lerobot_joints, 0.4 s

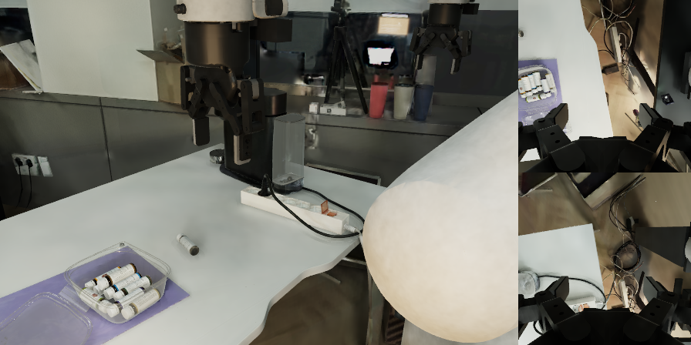R joints 1 -41 -1 -153 -1 113 46, 330 -424 395, 2 -1 -100, -99 13 -2, 85. L joints -1 -39 1 -154 0 116 46, 335 336 380, 2 -1 -100, -99 14 -2, 80. Camera -40 698 555, 60 -70 -38, -76 -65 0
{"right_j1.pos": 1.1, "right_j2.pos": -41.4, "right_j3.pos": -1.0, "right_j4.pos": -153.3, "right_j5.pos": -1.2, "right_j6.pos": 112.9, "right_j7.pos": 45.8, "right_grip.pos": 100, "left_j1.pos": -0.8, "left_j2.pos": -39.4, "left_j3.pos": 1.1, "left_j4.pos": -154.5, "left_j5.pos": 0.2, "left_j6.pos": 116.1, "left_j7.pos": 45.7, "left_grip.pos": 94}

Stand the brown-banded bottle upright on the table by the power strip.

{"right_j1.pos": 1.1, "right_j2.pos": -41.4, "right_j3.pos": -1.0, "right_j4.pos": -153.3, "right_j5.pos": -1.2, "right_j6.pos": 112.9, "right_j7.pos": 45.8, "right_grip.pos": 100, "left_j1.pos": -1.9, "left_j2.pos": -23.2, "left_j3.pos": 7.8, "left_j4.pos": -150.4, "left_j5.pos": -6.4, "left_j6.pos": 126.7, "left_j7.pos": 53.7, "left_grip.pos": 88}
